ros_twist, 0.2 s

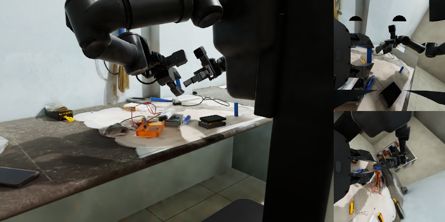R 321 -54 159, -29 94 -16, 86 18 -48, 39. L 311 15 154, 32 -84 -44, -55 21 -81, 61. Camera -558 824 351, 74 -63 -25, -65 -76 0

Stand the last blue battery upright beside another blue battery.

right_twist: {linear: {x: 0.000, y: 0.000, z: 0.000}, angular: {x: 0.00, y: 0.00, z: 0.00}}
right_gripper: {position: 0.040}
left_twist: {linear: {x: -0.011, y: -0.049, z: 0.009}, angular: {x: -0.18, y: -0.10, z: -0.04}}
left_gripper: {position: 0.020}
